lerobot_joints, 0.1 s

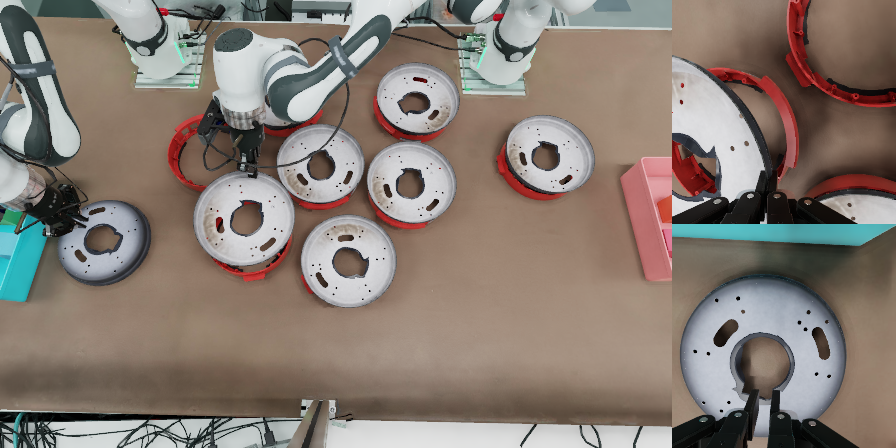R joints 7 16 -15 -123 9 139 80, 565 -596 132, 1 4 -100, -100 8 -1, 13. L joints -58 56 -4 -57 19 122 28, 437 -184 152, 27 -7 -96, -95 14 -28, 4. Camera 881 24 1056, -33 0 -95, -1 100 0
{"right_j1.pos": 7.3, "right_j2.pos": 15.9, "right_j3.pos": -15.4, "right_j4.pos": -122.9, "right_j5.pos": 8.9, "right_j6.pos": 138.8, "right_j7.pos": 80.3, "right_grip.pos": 15, "left_j1.pos": -58.3, "left_j2.pos": 55.6, "left_j3.pos": -4.2, "left_j4.pos": -56.9, "left_j5.pos": 18.5, "left_j6.pos": 121.9, "left_j7.pos": 27.8, "left_grip.pos": 4}

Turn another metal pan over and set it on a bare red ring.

{"right_j1.pos": 7.9, "right_j2.pos": 17.8, "right_j3.pos": -15.9, "right_j4.pos": -121.0, "right_j5.pos": 6.7, "right_j6.pos": 138.5, "right_j7.pos": 82.8, "right_grip.pos": 16, "left_j1.pos": -59.1, "left_j2.pos": 56.3, "left_j3.pos": -3.4, "left_j4.pos": -54.3, "left_j5.pos": 20.0, "left_j6.pos": 120.5, "left_j7.pos": 29.5, "left_grip.pos": 0}
